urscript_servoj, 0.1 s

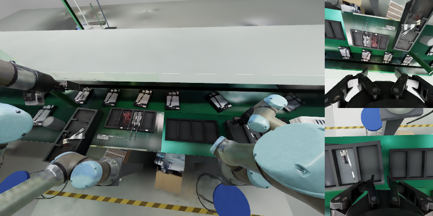R joints 45 -104 147 -134 -90 -37, 297 -519 183, 1 0 -100, 14 99 0, 45. L joints 73 -126 113 -104 -82 -16, 374 474 543, 46 1 -89, -2 100 0, 87. Camera 43 9 916, 49 4 -87, -1 -100 -5
servoj([0.7837, -1.8093, 2.5610, -2.3443, -1.5773, -0.6389]) # right
rq_move(125) # right
servoj([1.2749, -2.2005, 1.9735, -1.8109, -1.4328, -0.2742]) # left
rq_move(2) # left

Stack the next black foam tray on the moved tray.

servoj([0.5798, -1.7331, 2.5070, -2.3665, -1.5744, -0.8292]) # right
rq_move(126) # right
rq_move(0) # left
